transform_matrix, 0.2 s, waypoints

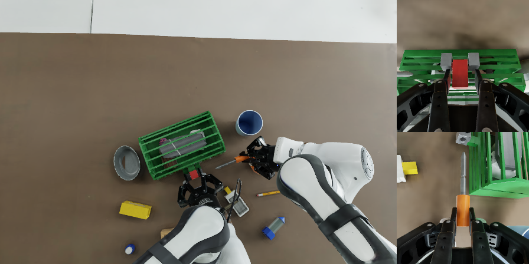R 499 -165 69, 7 57 -82, 86 37 34, 19. L 441 -1 71, 65 29 -71, -40 92 2, 40. Camera 449 0 875, 16 -2 -99, 2 -100 2
right matrix: -0.498 0.864 0.070 0.499 0.730 0.374 0.572 -0.165 0.468 0.336 -0.818 0.069; gripper: 0.019
left matrix: -0.652 -0.397 0.646 0.441 -0.270 0.918 0.291 -0.001 -0.708 0.016 -0.706 0.071; gripper: 0.040

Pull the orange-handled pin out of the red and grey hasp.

right matrix: -0.443 0.893 0.079 0.500 0.758 0.326 0.565 -0.178 0.479 0.310 -0.821 0.113; gripper: 0.000
left matrix: -0.649 -0.398 0.648 0.421 -0.282 0.918 0.280 -0.014 -0.706 -0.001 -0.708 0.075; gripper: 0.041
